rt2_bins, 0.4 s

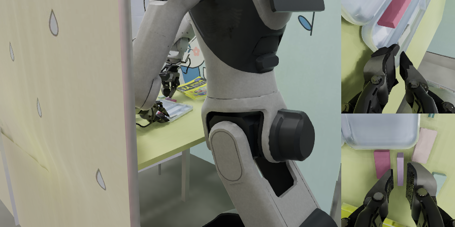R 451 -142 28, -6 24 -97, 97 24 0, 16. L 271 38 23, -9 -87 -49, -11 -48 87, 0. Camera -629 860 484, 68 -64 -35, -69 -73 0

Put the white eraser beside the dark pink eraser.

0 128 129 141 128 128 128 221 128 128 128 128 128 128 254
